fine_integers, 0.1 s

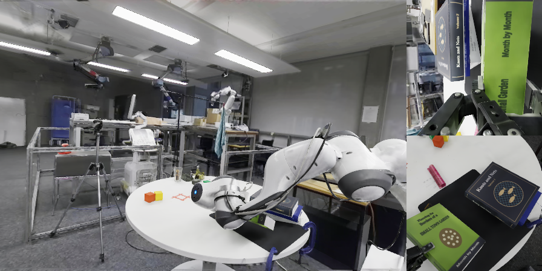R 597 166 133, 0 -89 -45, -8 45 -89, 48. Camera 68 939 549, 73 -67 -7, -67 -74 8
59714,16593,13283,1129,-26389,16257,4802

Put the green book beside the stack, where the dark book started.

59527,16763,13087,1248,-26431,16173,824
